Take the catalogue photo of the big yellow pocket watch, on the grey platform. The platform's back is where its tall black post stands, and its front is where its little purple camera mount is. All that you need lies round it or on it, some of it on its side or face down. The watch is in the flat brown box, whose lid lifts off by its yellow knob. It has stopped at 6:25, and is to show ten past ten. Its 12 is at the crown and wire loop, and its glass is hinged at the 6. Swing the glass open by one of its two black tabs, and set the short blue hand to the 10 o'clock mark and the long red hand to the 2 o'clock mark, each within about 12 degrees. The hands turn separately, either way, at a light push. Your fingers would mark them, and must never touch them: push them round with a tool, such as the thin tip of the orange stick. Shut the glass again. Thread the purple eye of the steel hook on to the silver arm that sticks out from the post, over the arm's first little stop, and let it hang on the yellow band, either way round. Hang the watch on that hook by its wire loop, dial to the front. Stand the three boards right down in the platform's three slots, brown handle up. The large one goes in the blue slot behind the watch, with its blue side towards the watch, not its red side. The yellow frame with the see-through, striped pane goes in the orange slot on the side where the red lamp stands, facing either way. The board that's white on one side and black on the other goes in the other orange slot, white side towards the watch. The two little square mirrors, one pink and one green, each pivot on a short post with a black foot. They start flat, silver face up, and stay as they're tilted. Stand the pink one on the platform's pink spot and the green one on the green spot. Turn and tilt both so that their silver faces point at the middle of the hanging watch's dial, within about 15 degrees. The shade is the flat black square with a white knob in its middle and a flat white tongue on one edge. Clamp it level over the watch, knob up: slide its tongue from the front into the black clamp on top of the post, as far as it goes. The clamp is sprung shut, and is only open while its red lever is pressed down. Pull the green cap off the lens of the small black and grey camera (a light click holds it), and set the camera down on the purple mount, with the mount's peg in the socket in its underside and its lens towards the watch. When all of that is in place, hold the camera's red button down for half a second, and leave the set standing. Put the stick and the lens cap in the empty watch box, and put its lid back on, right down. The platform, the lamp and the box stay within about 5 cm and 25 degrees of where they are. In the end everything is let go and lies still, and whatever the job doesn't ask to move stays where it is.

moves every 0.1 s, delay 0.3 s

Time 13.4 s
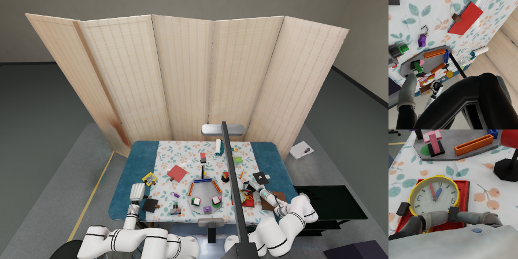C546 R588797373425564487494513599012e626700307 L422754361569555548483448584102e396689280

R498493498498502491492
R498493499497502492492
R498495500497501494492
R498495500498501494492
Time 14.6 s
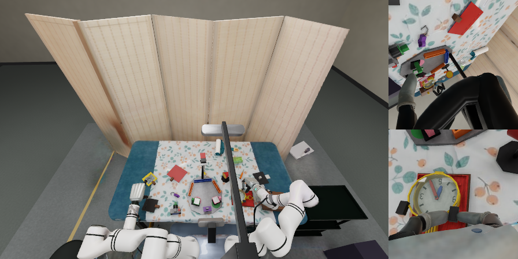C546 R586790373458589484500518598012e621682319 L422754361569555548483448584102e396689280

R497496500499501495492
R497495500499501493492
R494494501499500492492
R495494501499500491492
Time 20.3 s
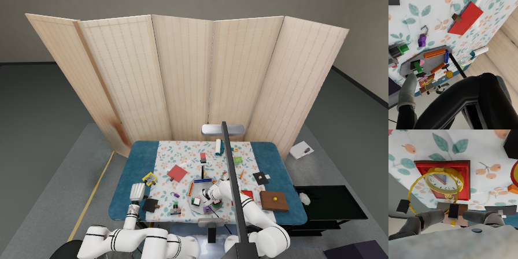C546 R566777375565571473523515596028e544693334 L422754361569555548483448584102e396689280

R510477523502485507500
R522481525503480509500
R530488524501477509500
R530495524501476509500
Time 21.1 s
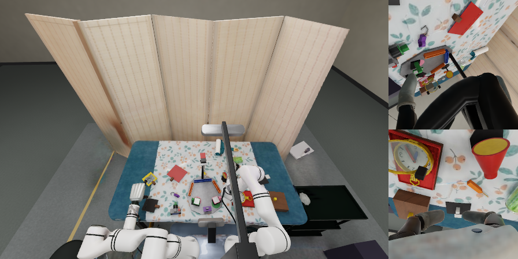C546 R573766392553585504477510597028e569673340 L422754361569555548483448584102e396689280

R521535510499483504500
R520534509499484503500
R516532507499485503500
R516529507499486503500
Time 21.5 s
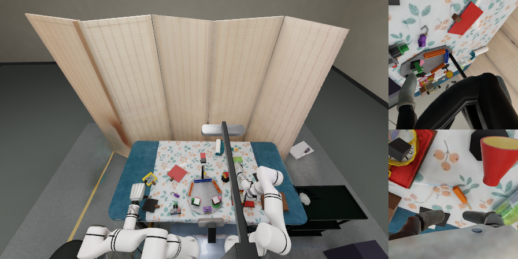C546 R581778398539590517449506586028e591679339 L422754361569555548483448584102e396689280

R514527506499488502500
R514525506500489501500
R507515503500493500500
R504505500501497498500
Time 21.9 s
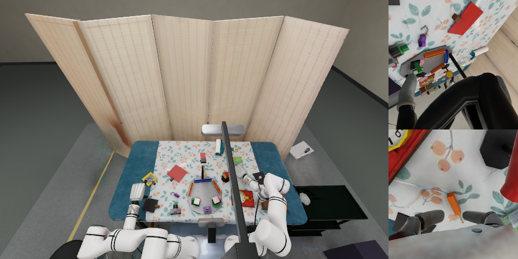C546 R586790402528593522432503573028e601690335 L422754361569555548483448584102e396689280

hold
hold
hold
hold
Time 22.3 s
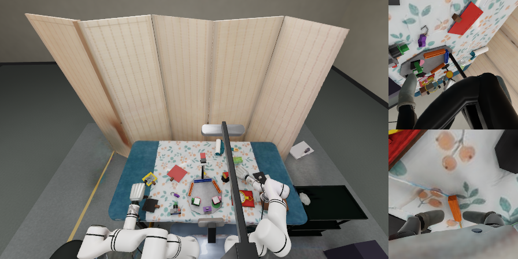C546 R589795403526594524427503568028e602698332 L422754361569555548483448584102e396689280

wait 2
R502506503
R503512504
R504514502
R503511501
R502507501
R502507501
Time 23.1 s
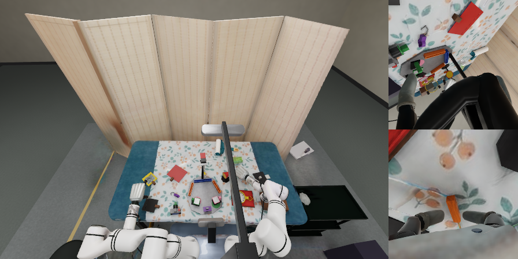C546 R590798404526593525426502568028e602701331 L422754361569555548483448584102e396689280

R502507501
R502507500
R502507501
R502507501
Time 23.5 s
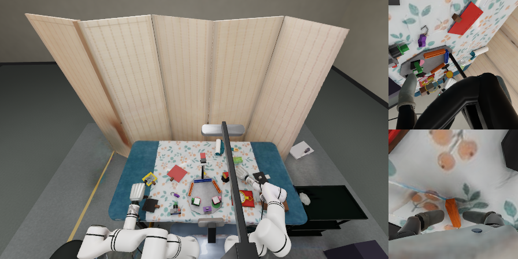C546 R590801405526593525426502568028e601705330 L422754361569555548483448584102e396689280

R502504500
R501502499
hold
hold
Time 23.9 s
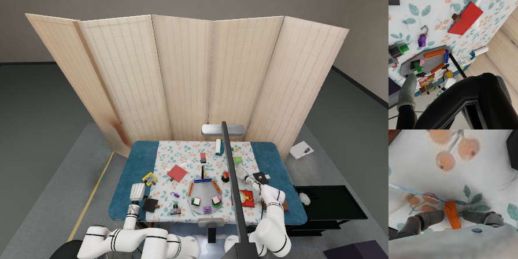C546 R591803406526593525426502568028e600708329 L422754361569555548483448584102e396689280

hold
R500501499499500501469
R500501499499500501469
R501501500500500500491
R500501500500500500491
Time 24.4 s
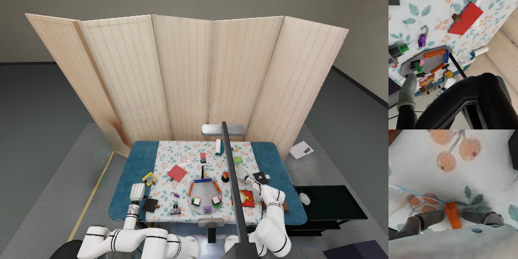C546 R591804405526594525426502568021e600709329 L422754361569555548483448584102e396689280

R500492499500500500491
R500483499
R498473498498503505491
R496469495497506509491
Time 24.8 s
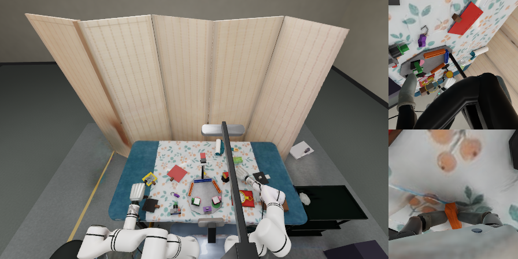C546 R591804405526594524426503567013e601708329 L422754361569555548483448584102e396689280

R494473489495510513491
R493478484493513517491
R492479480492514519491
R492478480492515519491
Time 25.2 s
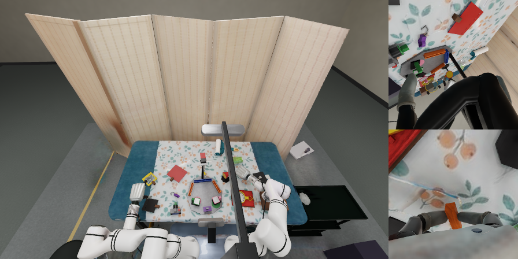C546 R590794402519596519430500572013e604696332 L422754361569555548483448584102e396689280

R492480480492515520491
R492482480492515520491
R492484480491514520491
R491485480491513521491
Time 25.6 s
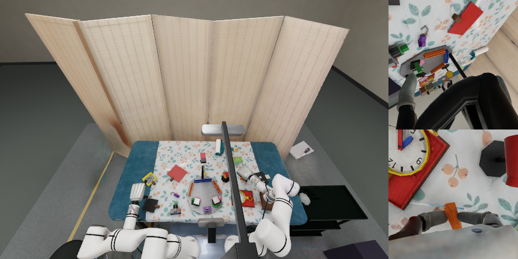C546 R586786393495600504447494585013e609685330 L422754361569555548483448584102e396689280

R492488480491513520491
R491491480491513520491
R491492481491512521491
R491492481491512521491
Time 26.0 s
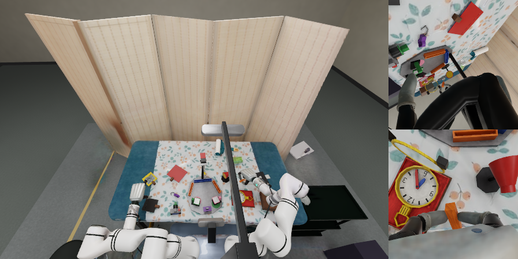C546 R583780384465593493468495594013e614679326 L422754361569555548483448584102e396689280

R490494481492511520491
R489495481492511521491
R490495482492511521491
R490496483492510520491
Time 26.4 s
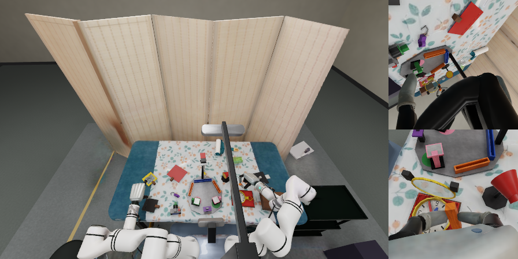C546 R578777375437577490486502599013e618678322 L422754361569555548483448584102e396689280

R490497484493509518491
R490498484493509518491
R491503486494508516491
R493509488495507513491
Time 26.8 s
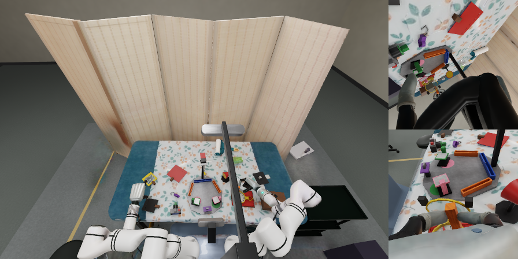C546 R574775368416554493500513599013e623681317 L422754361569555548483448584102e396689280

R496506495497504507491
R499502499
R500499502
hold
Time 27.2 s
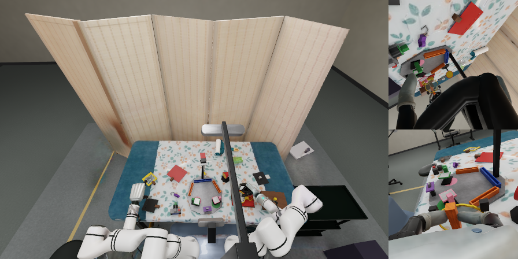C546 R571777362406535498507523597013e625686314 L422754361569555548483448584102e396689280

hold
hold
hold
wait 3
R500505500501500500491
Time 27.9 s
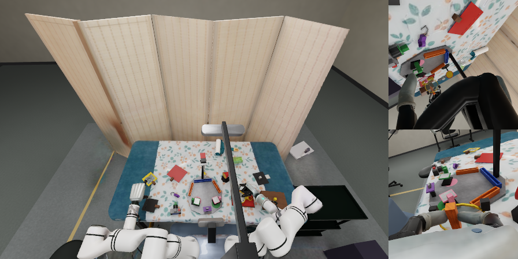C546 R570777362406534499507523597013e625687314 L422754361569555548483448584102e396689280

R499510500502499500491
R499512498
R499512497
R501507493
R502503488
R505501487
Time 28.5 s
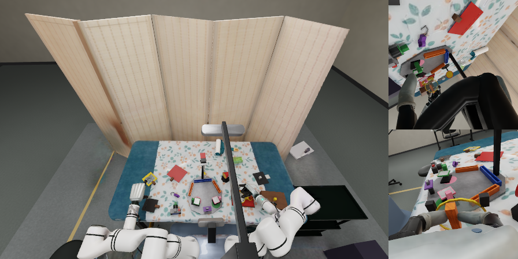C546 R570780362406534498506522597013e625691313 L422754361569555548483448584102e396689280

R506501487
R508501489
R509501490
R512501493
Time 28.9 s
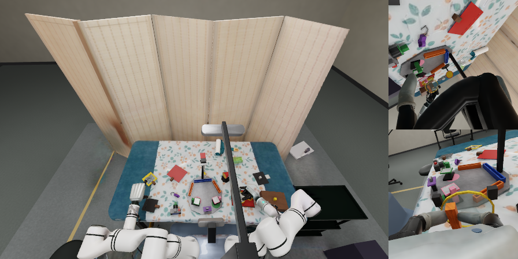C546 R572782359406534498506521597013e626692311 L422754361569555548483448584102e396689280

R513501494
R513501496
R512501498
R510501499
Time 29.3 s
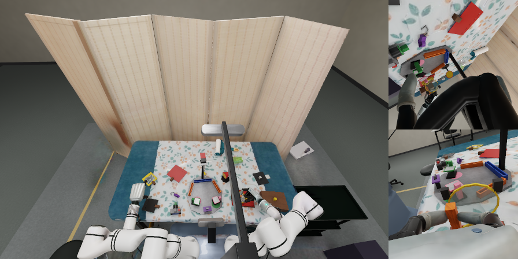C546 R575782356406534498506522597013e627692309 L422754361569555548483448584102e396689280

R508501500
R504500499
R502500499
R496500500
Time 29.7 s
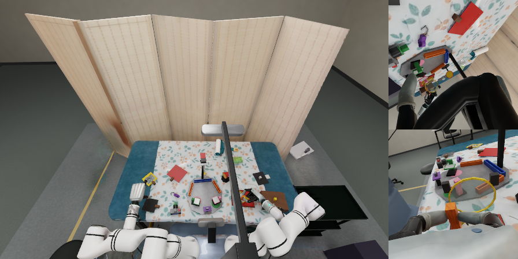C546 R580782355406534499506522597013e628692308 L422754361569555548483448584102e396689280

R491500501
R489499505
R490499507
R491500509
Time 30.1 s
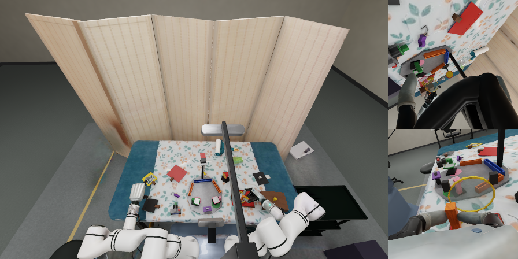C546 R580782356406534498506521597013e628692309 L422754361569555548483448584102e396689280

R491500509
R492500509
R493500509
R496500510
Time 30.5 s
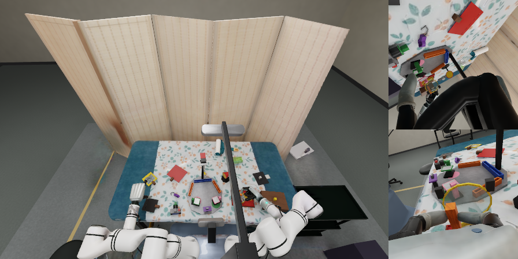C546 R576782359406534499506521597013e627692311 L422754361569555548483448584102e396689280

R499500511
R503500511
R505501510
R508501508
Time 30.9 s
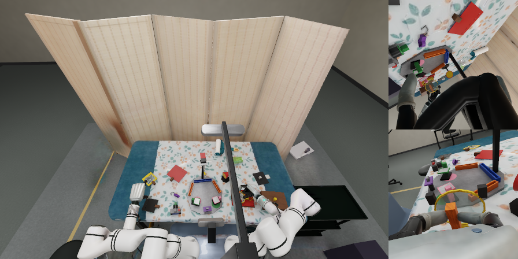C546 R574782363406534498506522597013e625692313 L422754361569555548483448584102e396689280

R509501506
R510501502
R510502500
R509502498
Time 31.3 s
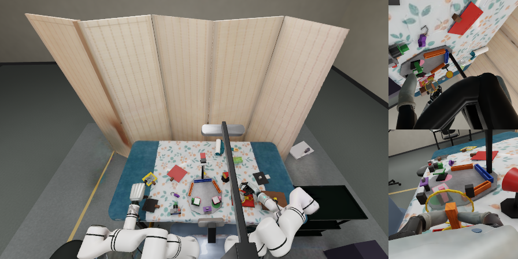C546 R576782367406533499507522597013e624692314 L422754361569555548483448584102e396689280

R507502497
R504501497
R502500498
R500497499
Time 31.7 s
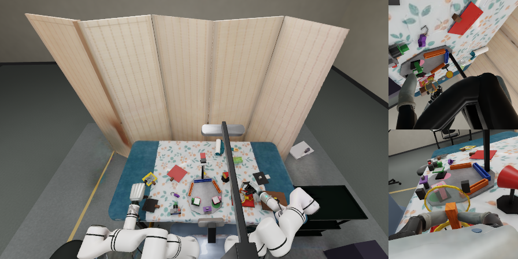C546 R579782368406534499506522597013e625691314 L422754361569555548483448584102e396689280

R499495499
R499491500
R500488500
R501481500
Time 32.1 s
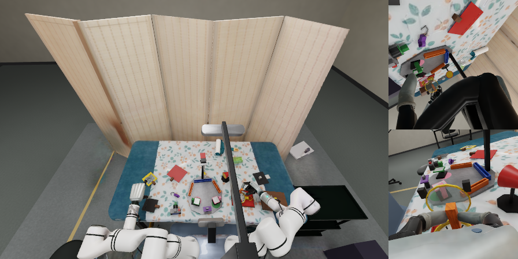C546 R580781367406534498506522597013e625690313 L422754361569555548483448584102e396689280

R502477499
R502485500
R500496499
R499500498
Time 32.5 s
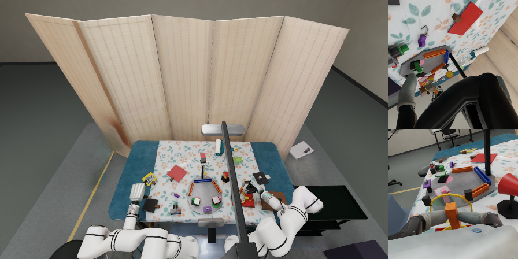C546 R580775367406534498506522597013e625685313 L422754361569555548483448584102e396689280

hold
hold
hold
hold
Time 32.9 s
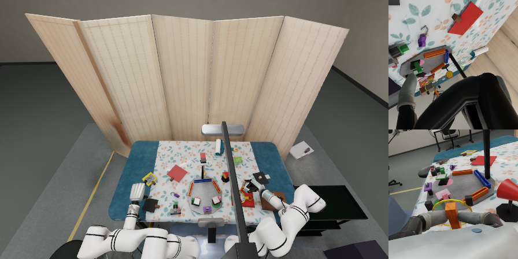C546 R580772367406534499506521597013e626682313 L422754361569555548483448584102e396689280

R501497502501499496492
R502494506502498492492
R504500513503496486492
R505509516504494481492
R505512519504493478492
R505514520505493477492
R504514520505493477492
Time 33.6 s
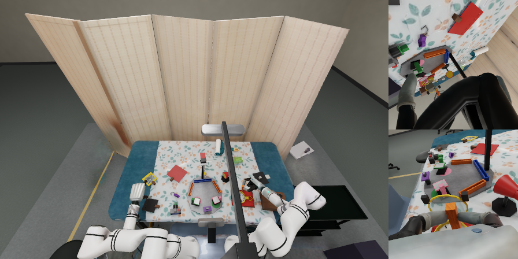C546 R581773370413550495504516599013e624678315 L422754361569555548483448584102e396689280

R504516518504493477492
R504515519504492477492
R504515520504492477492
R504515521505493477492
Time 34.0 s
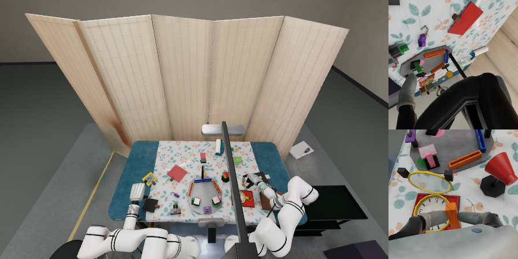C546 R585780378438578492496507600013e618677322 L422754361569555548483448584102e396689280

R504515520505493476492
R504516519505493476492
R504516520505492477492
R504516519505492477492
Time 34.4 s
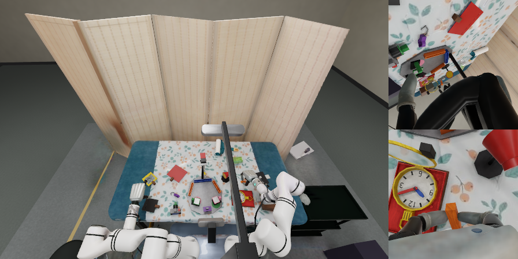C546 R587786386471596493486503599013e609680330 L422754361569555548483448584102e396689280

R504516519505493477492
R503517517505493479492
R502517515504494481492
R502517511503496486492
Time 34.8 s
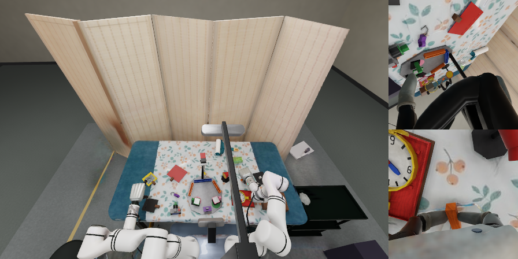C546 R590793394508600500475502597013e597687337 L422754361569555548483448584102e396689280

R500516508503497491492
R501514504502498494492
R501512501
R502506501
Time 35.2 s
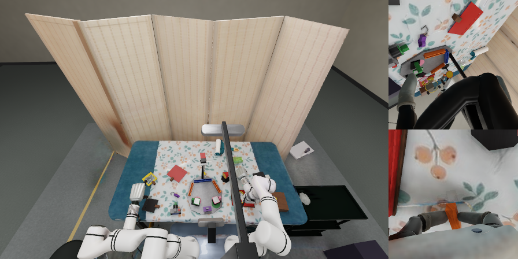C546 R591800400532595508467503594013e588698338 L422754361569555548483448584102e396689280

R502502500
hold
hold
R500500500500500500525
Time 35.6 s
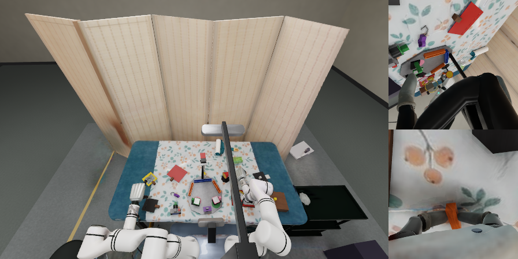C546 R591803401535593509466503594013e586703337 L422754361569555548483448584102e396689280

R500500500500500500525
R500500500500500500516
R500500500500500500505
hold
hold
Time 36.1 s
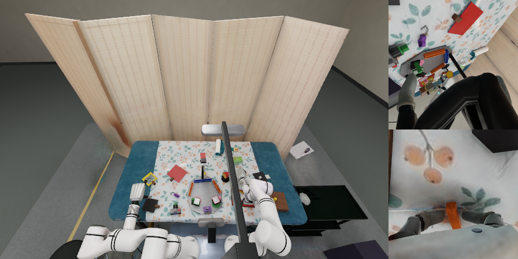C546 R591803401535593509466503594027e586703337 L422754361569555548483448584102e396689280

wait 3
R497492499
R494484499
R495487501
R498495501
hold
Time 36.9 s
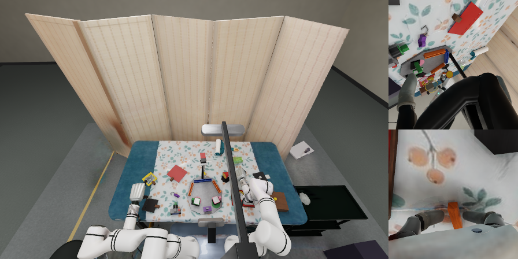C546 R591802400535593509466504594028e586701337 L422754361569555548483448584102e396689280

hold
R496487498500501500515
R492474496500501500515
R488462495502501501509
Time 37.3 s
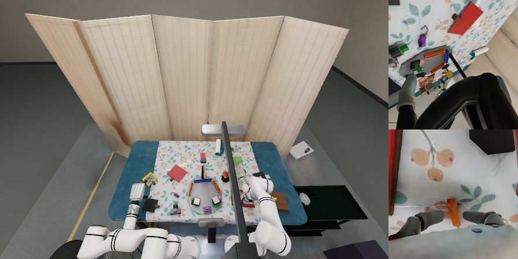C546 R590799400535593509466503594028e585698338 L422754361569555548483448584102e396689280

R487458491503501502505
R480456485504502502500
R473456481504503503500
R464462477504504504500
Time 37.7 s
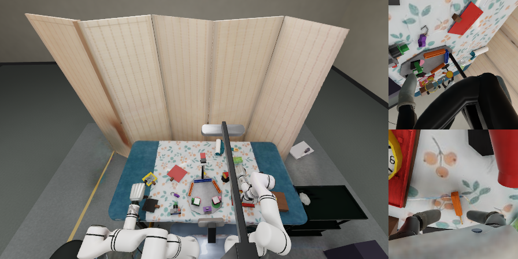C546 R586788398534593510467502595039e584689340 L422754361569555548483448584102e396689280

R462467475505504504500
R458480472504504504500
R457490470503504504500
R465506474500503503500
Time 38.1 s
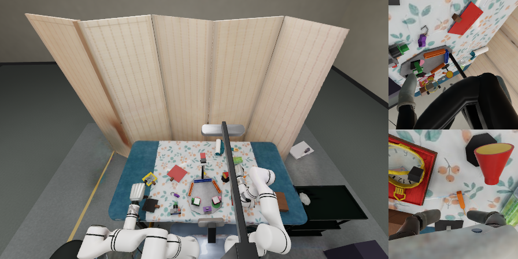C546 R575772389531594513472495596039e580680341 L422754361569555548483448584102e396689280

R476516480499502502500
R493520498
R503520513
R515514513
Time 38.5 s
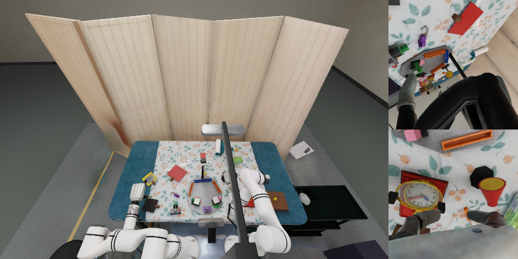C546 R560770378527595514478492597039e570685342 L422754361569555548483448584102e396689280

R521508506
R527504500
R528503497
R528507495
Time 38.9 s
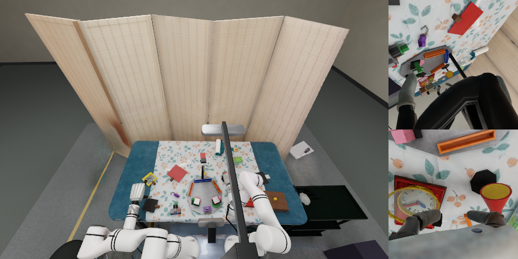C546 R562776381526595514478492597039e571690341 L422754361569555548483448584102e396689280

R528510496
R526515496
R523518497
R519522497
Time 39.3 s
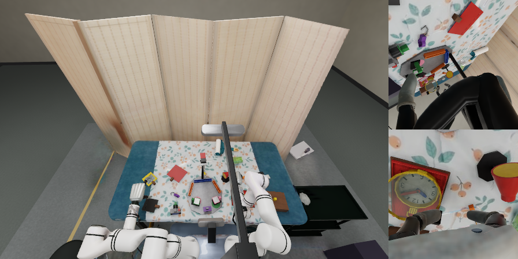C546 R573779380526595514478492597039e578691341 L422754361569555548483448584102e396689280

R517524497
R511523497
R507521498
R503516499
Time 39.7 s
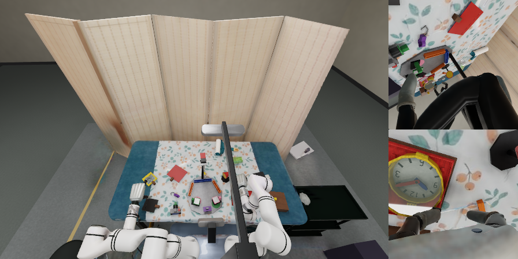C546 R583786379527595514479491597040e584697339 L422754361569555548483448584102e396689280

R503512499
R501506500
R500503499
hold
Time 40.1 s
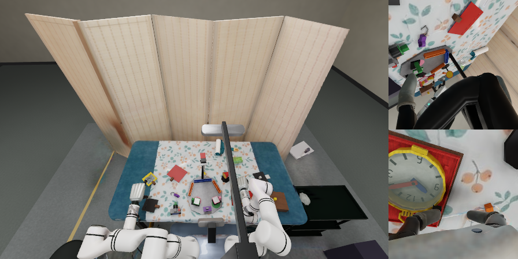C546 R586793379527595514479492597040e585703337 L422754361569555548483448584102e396689280

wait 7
R496494492
R493487486
R494486488
R496488491
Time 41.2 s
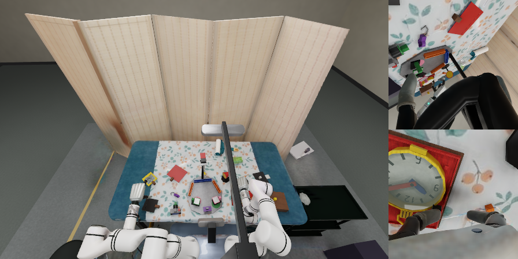C546 R586794378527595514479492597040e586704337 L422754361569555548483448584102e396689280

R498493495
R500497499
hold
hold
